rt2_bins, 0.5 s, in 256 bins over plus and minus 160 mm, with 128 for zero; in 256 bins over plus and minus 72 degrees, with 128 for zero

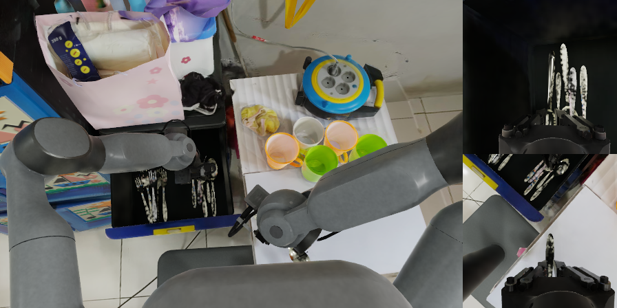R 251 -117 64, 11 1 -99, 71 -70 7, 13. L 456 40 -157, 0 -24 -97, 0 97 -24, 16. Camera 102 -17 976, 36 -2 -93, -6 -100 0

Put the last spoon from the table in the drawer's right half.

0 127 132 127 122 129 193 255 128 128 128 128 128 128 207
